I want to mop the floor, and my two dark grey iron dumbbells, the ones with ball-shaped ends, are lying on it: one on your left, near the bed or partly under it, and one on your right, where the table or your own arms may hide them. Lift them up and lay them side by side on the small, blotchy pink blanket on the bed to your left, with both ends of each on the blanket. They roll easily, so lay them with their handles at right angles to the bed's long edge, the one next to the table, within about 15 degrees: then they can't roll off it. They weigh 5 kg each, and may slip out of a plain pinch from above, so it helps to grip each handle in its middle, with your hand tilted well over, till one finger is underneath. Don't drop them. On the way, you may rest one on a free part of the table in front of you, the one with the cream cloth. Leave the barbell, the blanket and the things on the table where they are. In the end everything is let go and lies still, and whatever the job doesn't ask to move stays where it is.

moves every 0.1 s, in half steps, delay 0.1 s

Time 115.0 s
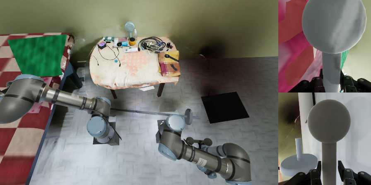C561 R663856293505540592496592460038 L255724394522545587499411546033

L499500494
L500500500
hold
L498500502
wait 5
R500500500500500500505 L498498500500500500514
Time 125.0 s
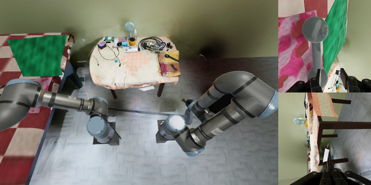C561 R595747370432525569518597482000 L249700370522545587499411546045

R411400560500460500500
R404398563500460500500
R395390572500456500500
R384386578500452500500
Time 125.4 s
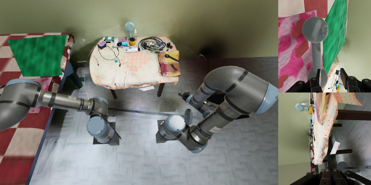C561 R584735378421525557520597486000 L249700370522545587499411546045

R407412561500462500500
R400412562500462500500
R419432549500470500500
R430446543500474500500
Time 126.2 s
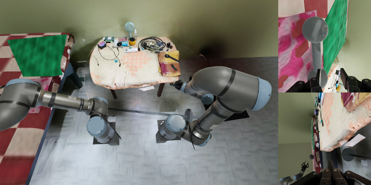C561 R564718391409525534523597491000 L249700370522545587499411546045

R458472523500486500500
R462476520500488500500
R462478520500488500500
R460480520500488500500
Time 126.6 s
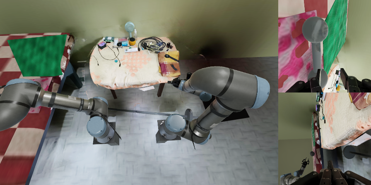C561 R559715394407525528524597493000 L249700370522545587499411546045

R458480521500488500500
R458480523500488500500
R458480523500488500500
R455480525500488500500
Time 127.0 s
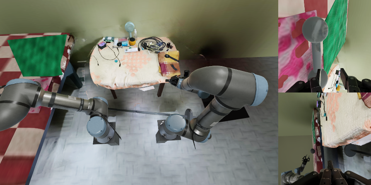C561 R554712396406525524524597493000 L249700370522545587499411546045

R455480525500488500500
R460482522500490500500
R460484522500490500500
R460486522500490500500
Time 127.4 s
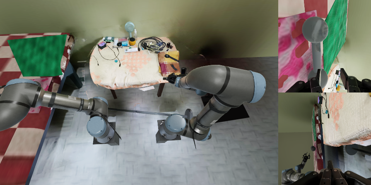C561 R549710399405525519524597494000 L249700370522545587499411546045

R458488521500488500500
R456488523500488500500
R454488523500488500500
R453488525500488500500
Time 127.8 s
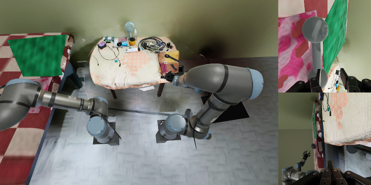C561 R544709402404525515525597496000 L249700370522545587499411546045

R453488525500488500500
R460490522500490500500
R460492522500490500500
R458492521500490500500
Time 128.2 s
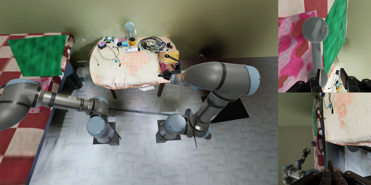C561 R539707405404525510525597497000 L249700370522545587499411546045

R456494523500490500500
R454494523500490500500
R453494525500488500500
R453494525500488500500
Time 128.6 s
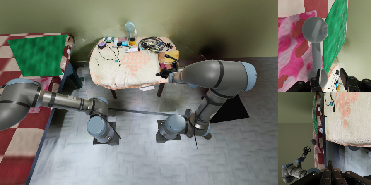C561 R534707407403525506525597498000 L249700370522545587499411546045

R453494525502488500500
R458494521500490500500
R458496521500490500500
R458498521500492500500
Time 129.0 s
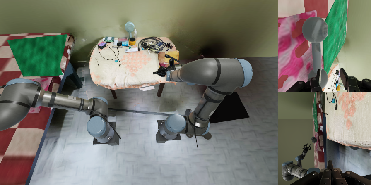C561 R528706410403525501525597499000 L249700370522545587499411546045

R456498523500490500500
R456500523500490500500
R453500525500490500500
R453500525500490500500
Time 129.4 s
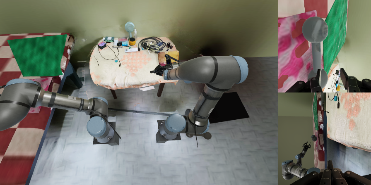C561 R523706413403525497525597500000 L249700370522545587499411546045

R453500525500490500500
R460498522500492500500
R460500522500492500500
R458502521500492500500
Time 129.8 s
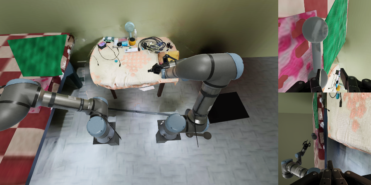C561 R518706416403525494525597501000 L249700370522545587499411546045

R456502523500492500500
R453504525500490500500
R453504525500490500500
R453504525500490500500
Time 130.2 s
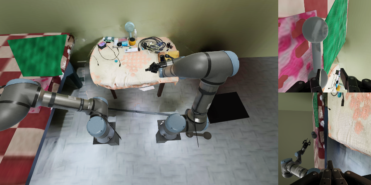C561 R512706418404525490525597502000 L249700370522545587499411546045

R453504525500490500500
R458504521500492500500
R458504521500492500500
R460506522500492500500
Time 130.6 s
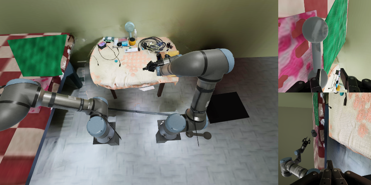C561 R507707421404525486525597503000 L249700370522545587499411546045

R458506523500492500500
R458508523500492500500
R456508523500492500500
R456508523500492500500
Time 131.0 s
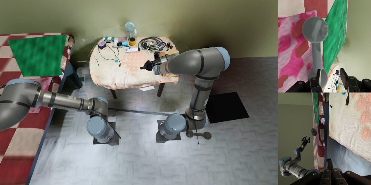C561 R502707424405525483525597504000 L249700370522545587499411546045

R453508525500492500500
R458508521500494500500
R458508521500494500500
R458510521500494500500
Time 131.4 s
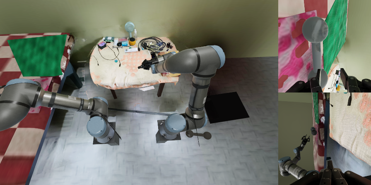C561 R497708427405525480525597504000 L249700370522545587499411546045

R458510521500494500500
R456512523500494500500
R456512523500494500500
R455512525500492500500
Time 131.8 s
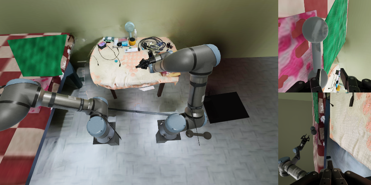C561 R492710429406525478525597505000 L249700370522545587499411546045

R455512525500492500500
R460510522500494500500
R460512520
R460514520500496500500
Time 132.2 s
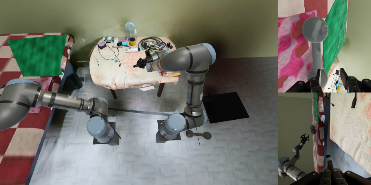C561 R486711432406525475524597506000 L249700370522545587499411546045

R458514521
R458516523
R456516523500496500500
R456516523
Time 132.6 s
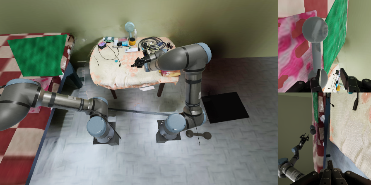C561 R481713435407525474524597506000 L249700370522545587499411546045

R456516523
R460514520
R462516520
R462520520
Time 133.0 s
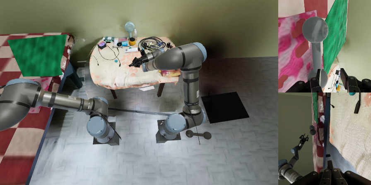C561 R476715437407525473524597506000 L249700370522545587499411546045

R462522522
R460524522
R460524522
R460524522502498498500
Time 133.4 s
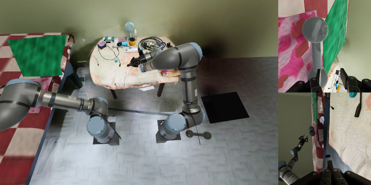C561 R472717440407525472524597506000 L249700370522545587499411546045

R460526522
R466520519
R469524517503500492500
R471528515504500487500
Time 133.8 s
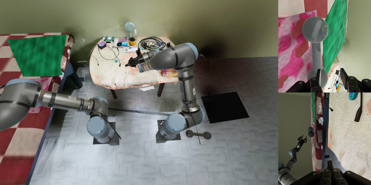C561 R467720442407525472524597507000 L249700370522545587499411546045

R473532516505500481500
R477534514506500479500
R479534515506500479500
R484528513505500481500
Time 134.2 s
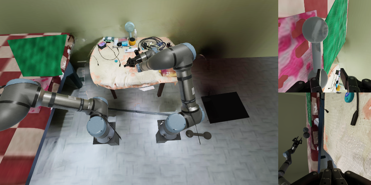C561 R464724444409532472531595508000 L249700370522545587499411546045

R486524512505500483500
R490524509505500485500
R493522507505500485500
R495522505504500487500
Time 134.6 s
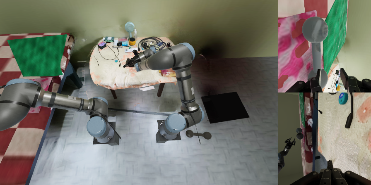C561 R462727445412539473538592510000 L249700370522545587499411546045

R495520505506500487500
R497514504504500490500
R497512504503500492500
R500512502503500494500
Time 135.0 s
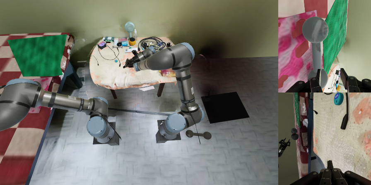C561 R461730446414544474543590512000 L249700370522545587499411546045

R500512502
R500512502
R500512500
R500512500501500496500
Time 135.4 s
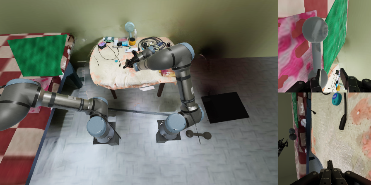C561 R461731446415546474544589513000 L249700370522545587499411546045

R500512500
R500510500
R500510500
R500508500
